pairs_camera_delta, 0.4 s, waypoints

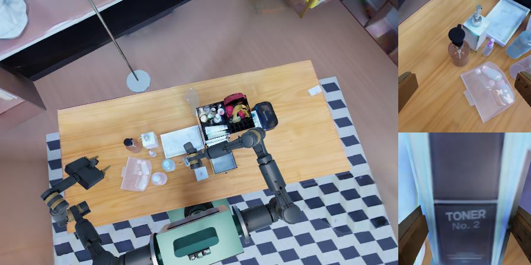R -34 153 1388, 1 22 98, 49 85 -20, 48. L -481 149 1129, 39 -33 86, 80 58 -14, 72. Camera 1475, 0 -22 -98

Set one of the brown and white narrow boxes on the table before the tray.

R: position x=-6 y=+7 z=+22 rotation rx=+0.0 ry=+2.4 rz=+11.3 grip=-5 | L: position x=-2 y=+0 z=-1 rotation rx=+0.2 ry=+0.0 rz=-0.3
